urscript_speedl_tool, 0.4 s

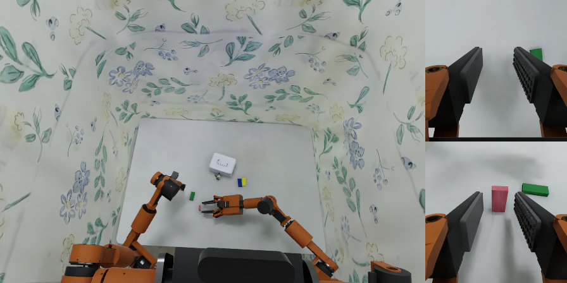R -40 1283 288, -85 52 4, 3 -3 100, 33. L -171 1244 386, 11 97 22, 93 -2 -35, 33. Camera 1327, 0 89 45, 100 0 0

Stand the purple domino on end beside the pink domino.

speedl(in_tool([0.015, 0.041, -0.090, 0.13, -0.68, -1.18]), a=5) # right
rq_move(133) # right
speedl(in_tool([0.000, 0.000, 0.000, 0.00, 0.00, 0.00]), a=5) # left
rq_move(133) # left
